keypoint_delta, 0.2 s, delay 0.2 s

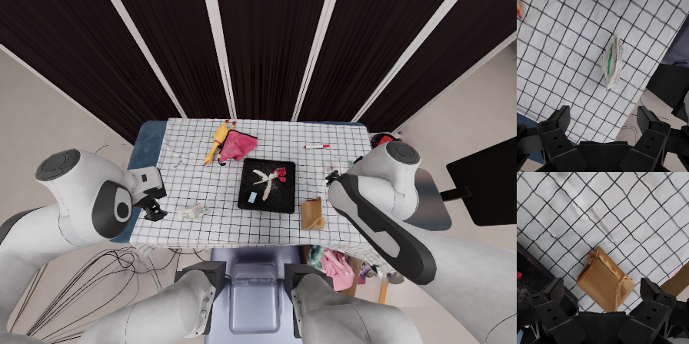R 317 650 179, 0 100 -1, 67 0 -74, 85. L -343 589 124, 0 100 0, 44 0 -90, 75. Camera 852, 0 92 38, 100 0 0

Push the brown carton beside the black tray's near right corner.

R500499502496500503504500498 L500500500502500496498500504
